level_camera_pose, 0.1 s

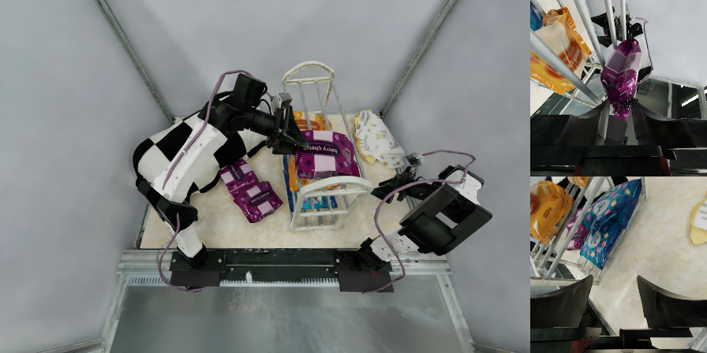R 383 701 347, -69 38 61, 72 46 52, 90. L 79 456 345, 92 36 -13, 35 -93 -9, 40. Camera 856, -3 87 49, 100 4 0
R596675337431538561572546552090 L520614336592536487535407491040

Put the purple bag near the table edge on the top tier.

R596675337431538562572546552090 L519614337593537493536407488000
